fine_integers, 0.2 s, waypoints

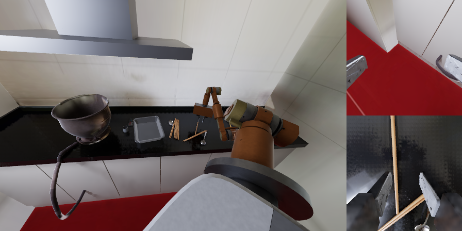R 443 -813 61, 0 -1 -100, -90 -44 1, 30. L 668 448 -88, 76 -2 -65, 1 -100 3, 84. Base. Head -47 38. Camera 101 -41 681, 52 -61 -59, -72 -69 7
44326,-81293,6096,26624,-16510,40,3003,66762,44779,-8831,28294,325,13021,8382,0,0,0,-8157,6596

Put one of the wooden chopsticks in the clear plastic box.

45465,-79073,5101,26680,-16488,-63,2959,66759,44797,-8817,28294,330,13016,8382,0,0,24,-8151,6599
